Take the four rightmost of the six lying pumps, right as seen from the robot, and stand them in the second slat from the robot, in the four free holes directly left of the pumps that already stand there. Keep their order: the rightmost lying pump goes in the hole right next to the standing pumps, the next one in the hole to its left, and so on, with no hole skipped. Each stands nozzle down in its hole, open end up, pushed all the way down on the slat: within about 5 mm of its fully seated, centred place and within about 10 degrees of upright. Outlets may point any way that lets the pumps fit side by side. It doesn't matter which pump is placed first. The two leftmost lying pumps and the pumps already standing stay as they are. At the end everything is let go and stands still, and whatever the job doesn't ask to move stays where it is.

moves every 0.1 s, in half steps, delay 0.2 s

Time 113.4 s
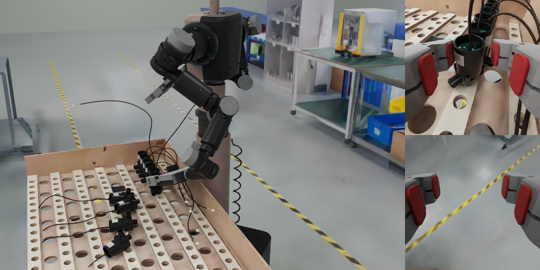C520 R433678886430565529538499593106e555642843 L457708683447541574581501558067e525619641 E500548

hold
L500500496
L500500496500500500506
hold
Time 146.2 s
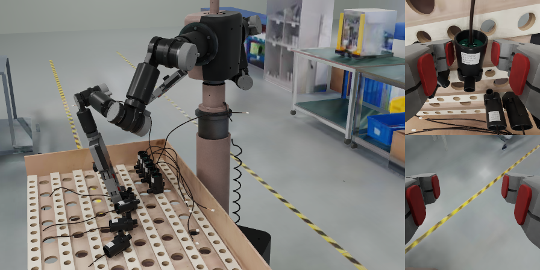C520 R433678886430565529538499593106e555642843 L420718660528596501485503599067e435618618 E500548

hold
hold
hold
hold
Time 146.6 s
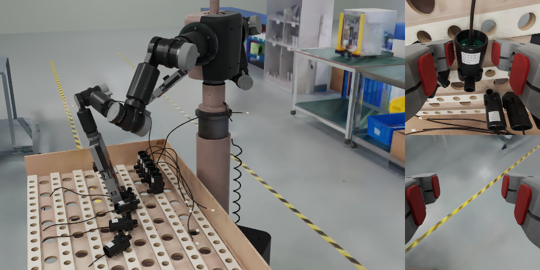C520 R433678886430565529538499593106e555642843 L420718660528596501485503599067e435619618 E500548

L500504500500502500474
L498508501500502500474
L498504501500500500507
hold
L500500500500500500505
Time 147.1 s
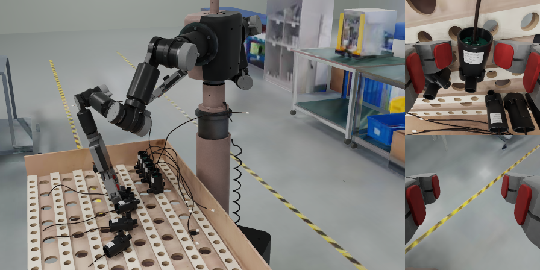C520 R433678886430565529538499593106e555642843 L420719660528596500485504599039e435619618 E500548

hold
L500500500500500500505
hold
L500488500
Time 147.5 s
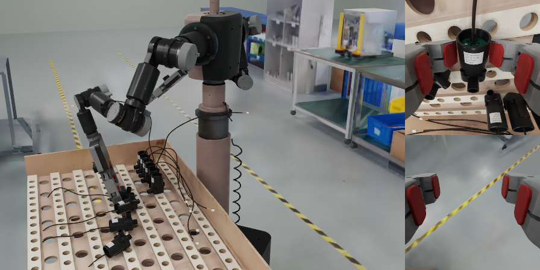C520 R433678886430565529538499593106e555642843 L420719660528596501485504599041e435619618 E500548

L500476500
L500472500
L500472500
L498472501
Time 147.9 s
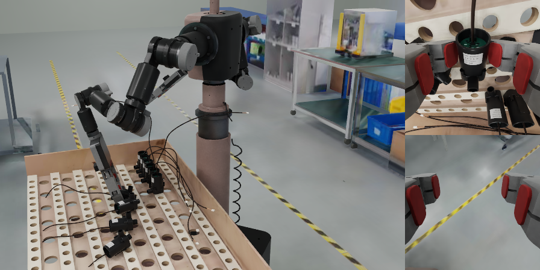C520 R433678886430565529538499593106e555642843 L421717660529596500485504599040e434618618 E500548

L498474501
L498484501
L500496500
hold
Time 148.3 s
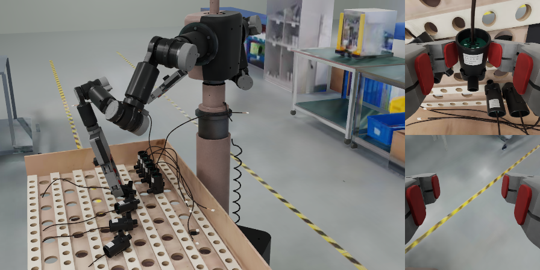C520 R433678886430565529538499593106e555642843 L421711660529596500485504599040e434617617 E500548

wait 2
L504488500510510498500
L509476501520520496500
L504482498514514498500
L506486498517514499500
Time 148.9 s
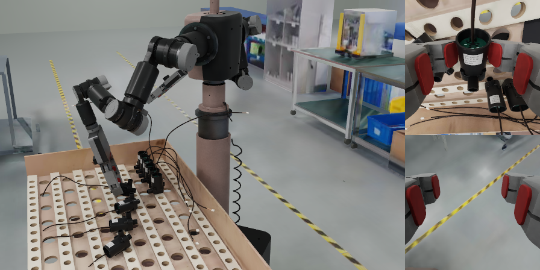C520 R433678886430565529538499593106e555642843 L421709660530595504491499600040e434615615 E500548

L513482499525522498500
L514478496528522499500
L514480498528520499500
L516482497529518501500
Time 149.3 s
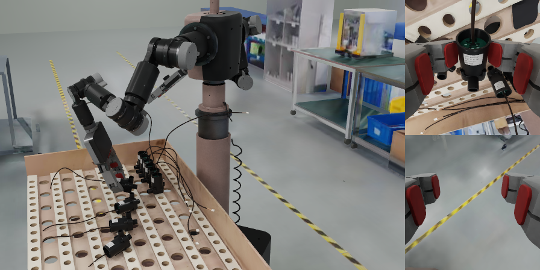C520 R433678886430565529538499593106e555642843 L423705661532593515506482598040e437612609 E500548

L518482497529518503500
L518484497530518504500
L519486498530516504500
L522488499531514506500
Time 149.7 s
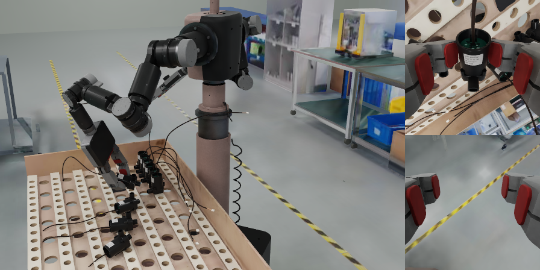C520 R433678886430565529538499593106e555642843 L427701661535589530521461590040e444610602 E500548

L522488499530514509500
L524488500531512511500
L525490502532510513500
L524492500529508518500
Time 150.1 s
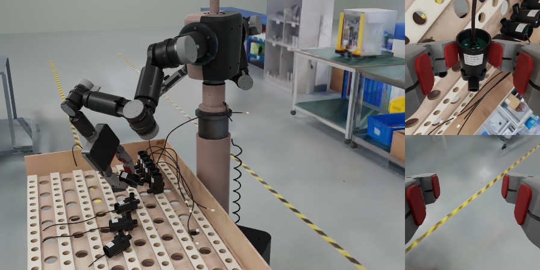C520 R433678886430565529538499593106e555642843 L431698661534582546535444575040e453612599 E500548

L526492500528506519500
L529494501527504521500
L528494503527504523500
L527496501524504525500
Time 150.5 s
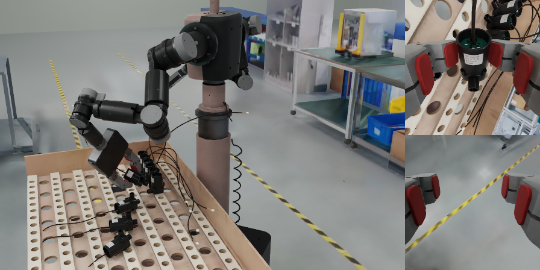C520 R433678886430565529538499593106e555642843 L436696661527575561548435559040e467616598 E500548

L527496502521502528500
L528498503520502531500
L528498503517502530500
L528500503513500531500
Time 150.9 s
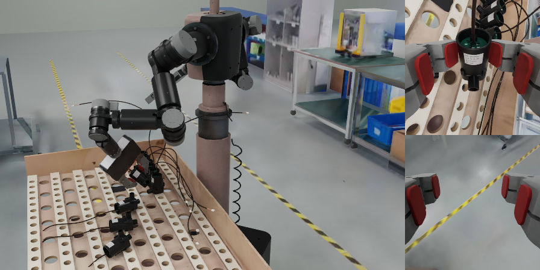C520 R433678886430565529538499593106e555642843 L442695662515567572564437545040e482619602 E500548

L527500502512500534500e570512542
L528500503510500533500
L524502505508500534500
L526504504504502535500
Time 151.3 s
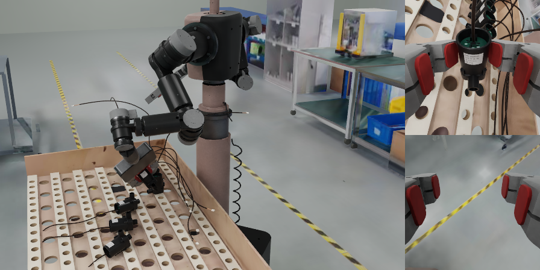C520 R433678886430565529538499593106e555642843 L448695663501561579579451537040e497621608 E500548

L526504504502500536500
L527502506502500534500
L525504507502502534500
L515502504500500520500
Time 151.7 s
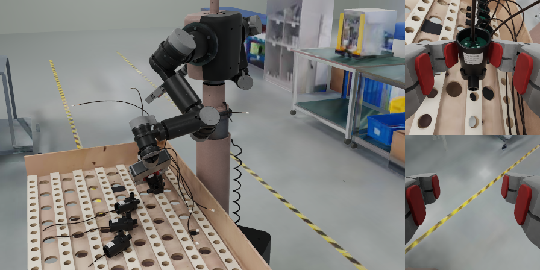C520 R433678886430565529538499593106e555642843 L453696664487557581590473534040e509622617 E500548

L513502505498500516500
L518504506497502523500
L518504506498500520500
L514506507499500513500
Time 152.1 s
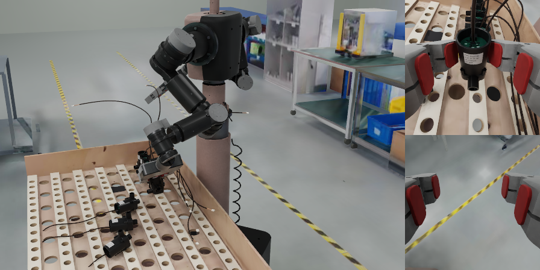C520 R433678886430565529538499593106e555642843 L456697665477554581594491533040e515621623 E500548

L512506508498500510500
L510506509497500508500
L510504509499502507500
L508504509501502506500
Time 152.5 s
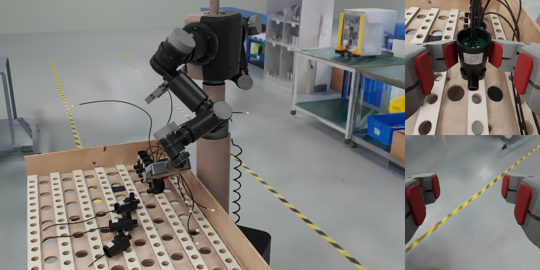C520 R433678886430565529538499593106e555642843 L459698666472553580595500533040e519620628 E500548

L508504508501500506500
L506502504
L501504502
L499506503
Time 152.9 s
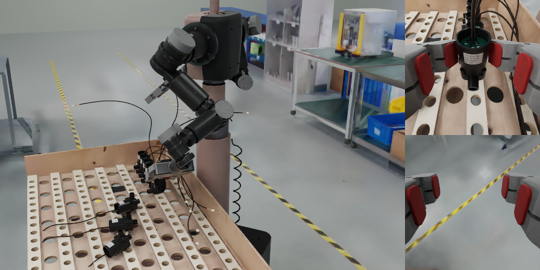C520 R433678886430565529538499593106e555642843 L461699668470552580595505532040e520620630 E500548

L499508503
L499506503
L501506502
L499506503
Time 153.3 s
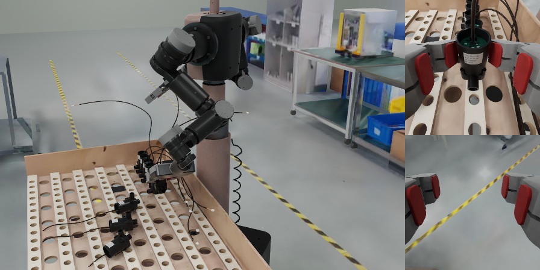C520 R433678886430565529538499593106e555642843 L462700668470552580595505532040e520620630 E500548

L499504503
L501504502
L501504502
L499504503
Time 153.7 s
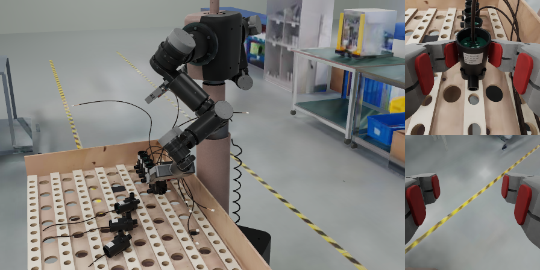C520 R433678886430565529538499593106e555642843 L462701668470552580595505532040e520621630 E500548

L499504503
L501504502
L501504502
L498504501
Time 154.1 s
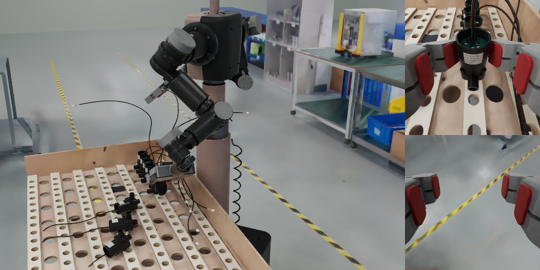C520 R433678886430565529538499593106e555642843 L462702669470552580595505532040e519621630 E500548

L498504501
L501504502
hold
hold
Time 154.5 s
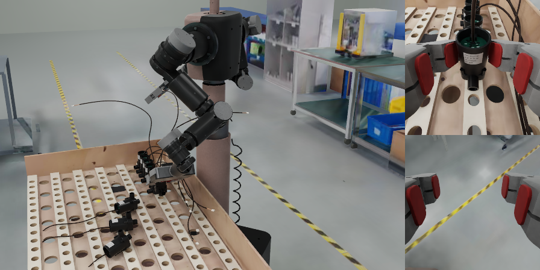C520 R433678886430565529538499593106e555642843 L461703669470552580595505532040e519621631 E500548

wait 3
L499506503496500500500
L497512503493500499500
L497506503
L499506503
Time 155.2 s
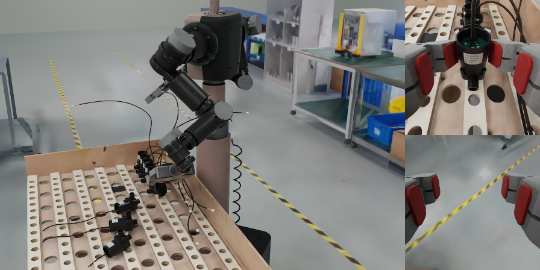C520 R433678886430565529538499593106e555642843 L461704669470553579595506532040e519622632 E500548

L500510504
L500508504
L501508502
L500508500
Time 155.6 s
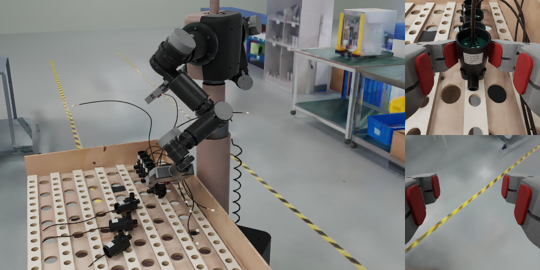C520 R433678886430565529538499593106e555642843 L461706670470554579595506532040e519622633 E500548

L500508500
L499506498
L499506498500502500500
L500506500500504500500
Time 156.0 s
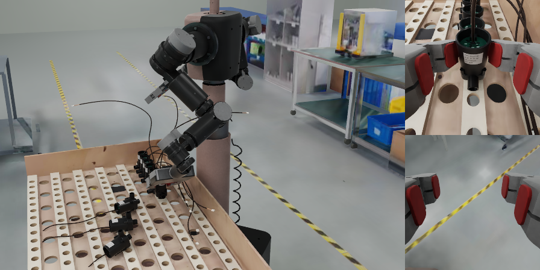C520 R433678886430565529538499593106e555642843 L461708670471554579595505532040e519623633 E500548

L502504499500506500500
L502504499
L499506498500504500500
L500504500
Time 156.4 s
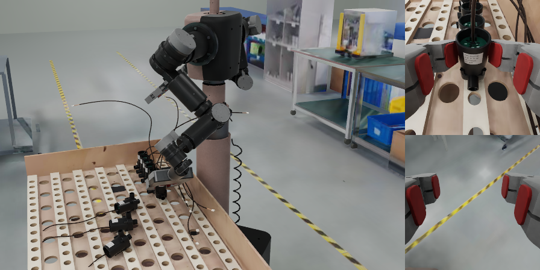C520 R433678886430565529538499593106e555642843 L461709670473554579595505529040e517623631 E500548

L500504500500508500500
L502504499500514500500
L500504500500514500500
L500504500500514500500
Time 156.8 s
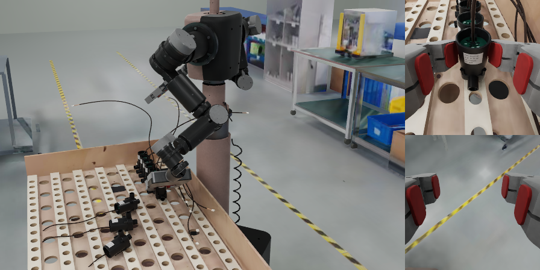C520 R433678886430565529538499593106e555642843 L461710670476554581597505525040e515624629 E500548

L500504500500514500500
L499502498500510500500
L500502500500520500500
L502502499499534498500
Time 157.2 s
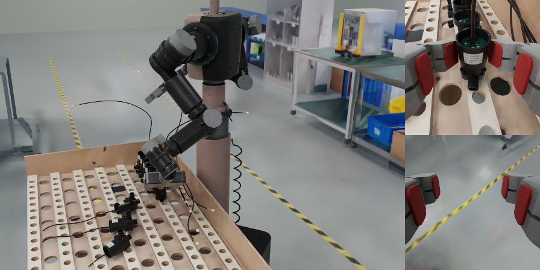C520 R433678886430565529538499593106e555642843 L461711670484554583599505515040e509626624 E500548

L499500498500538500500
L499498498498538501500
L500498500498522501500
L500500500500506500500
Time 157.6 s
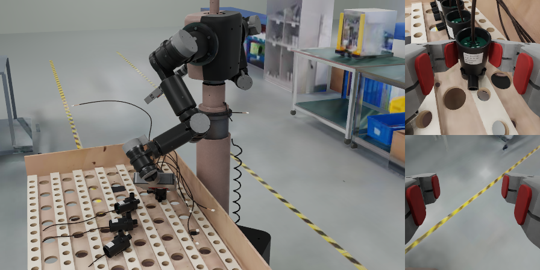C520 R432678885430565528537499593106e554642843 L462711670504554584600505493040e500627617 E500548

hold
hold
hold
hold
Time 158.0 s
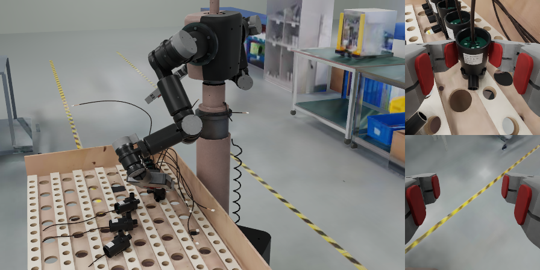C520 R433678886430565529538499593106e555642843 L461711670509555583599505486040e494628615 E500548

L500500500500500500531
L500500500500500500531
L500500500500500500509
hold
L500500500500500500506
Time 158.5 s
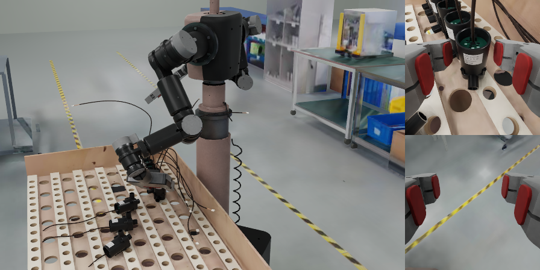C520 R433678886430565529538499593106e555642843 L461711670509555583599505486066e494628615 E500548

hold
hold
hold
hold
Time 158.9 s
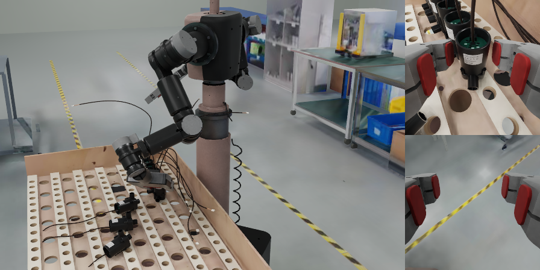C520 R433678886430565529538499593106e555642843 L461711670509555583599505486068e494628615 E500548

hold
hold
hold
hold
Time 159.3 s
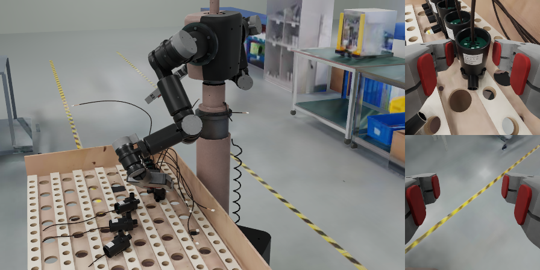C520 R433678886430565529538499593106e555642843 L461711670509555583599505486067e494628615 E500548

hold
hold
hold
hold
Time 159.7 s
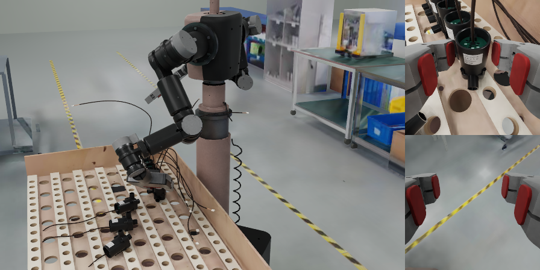C520 R433678886430565529538499593106e555642843 L461711670509555583599505486067e494628615 E500548

hold
hold
hold
hold
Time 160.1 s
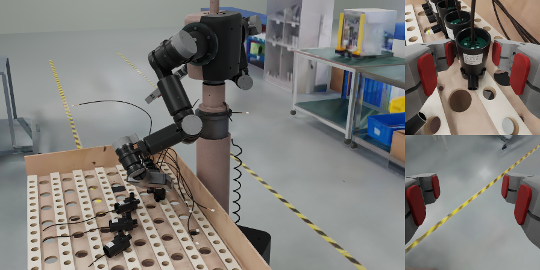C520 R433678886430565529538499593106e555642843 L461711670509555583599505486068e494628615 E500548

hold
hold
hold
hold
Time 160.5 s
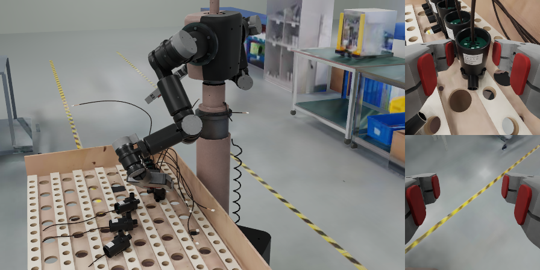C520 R433678886430565529538499593106e555642843 L461711670509555583599505486067e494628615 E500548

hold
hold
hold
hold
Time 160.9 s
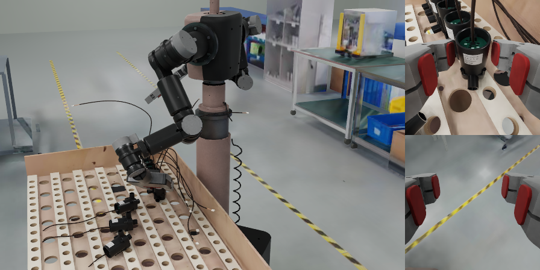C520 R433678886430565529538499593106e555642843 L461711670509555583599505486067e494628615 E500548

hold
hold
hold
hold
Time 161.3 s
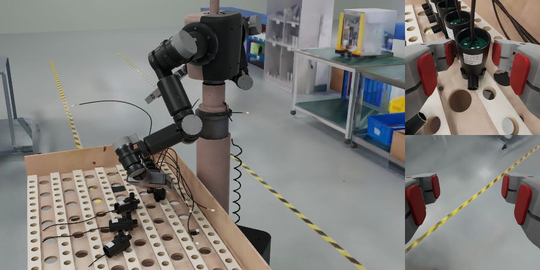C520 R433678886430565529538499593106e555642843 L461711670509555583599505486068e494628615 E500548

hold
hold
hold
hold
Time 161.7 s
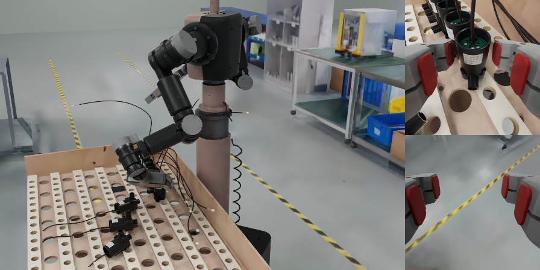C520 R433678886430565529538499593106e555642843 L461711670509555583599505486067e494628615 E500548

hold
hold
hold
hold
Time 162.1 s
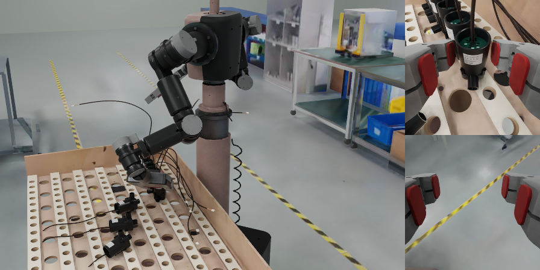C520 R433678886430565529538499593106e555642843 L461711670509555583599505486067e494628615 E500548

hold
hold
hold
L499498498502486495500
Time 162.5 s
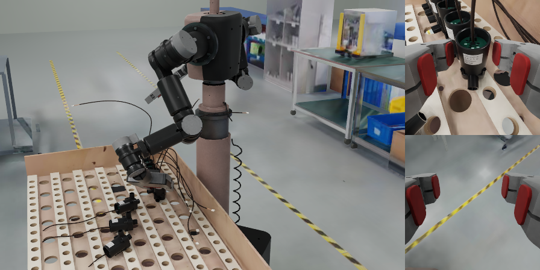C520 R433678886430565529538499593106e555642843 L461711670509555583599505486068e495628615 E500548

L499496498502474490500
L499496498504468494500
L499494498506466499500
L503494497507464501500
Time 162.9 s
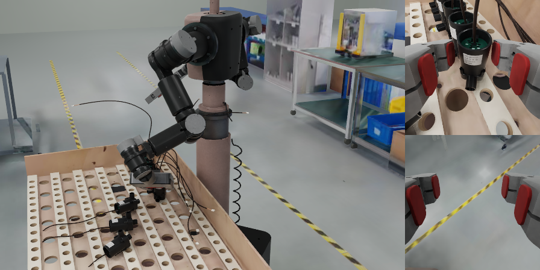C520 R433678886430565529538499593106e555642843 L460710670501553585600502497067e498627617 E500548

L503496497507464501500
L501496497506464499500
L501496497507464501500
L501496497507466501500
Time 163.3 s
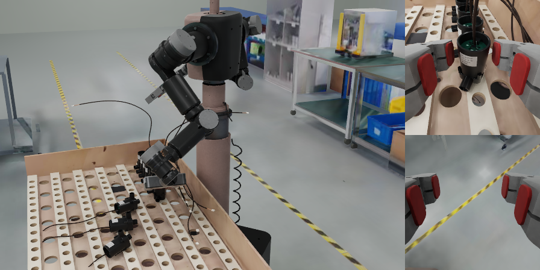C520 R433678886430565529538499593106e555642843 L460709670479548585597502523068e508626623 E500548

L501496497507466501500
L501494497506464504500
L501494497506464504500
L502498499503480501500
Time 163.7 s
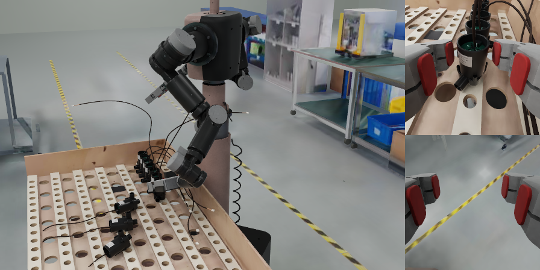C520 R433678886430565529538499593106e555642843 L460708670457543579588502547067e515624630 E500548

hold
hold
hold
hold
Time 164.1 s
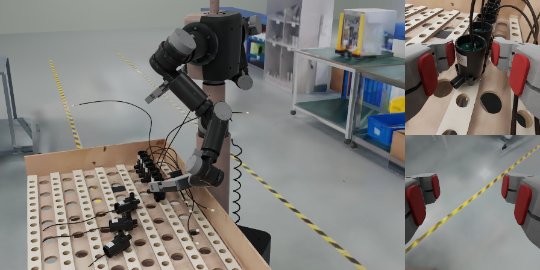C520 R433678886430565529538499593106e555642843 L461708670447541574582502558067e519623634 E500548

hold
hold
hold
hold
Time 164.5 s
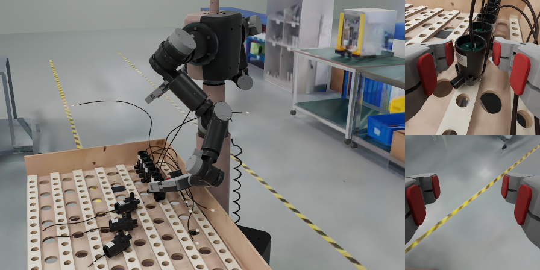C520 R433678886430565529538499593106e555642843 L461708670447541574582502558068e519623634 E500548

hold
hold
hold
hold
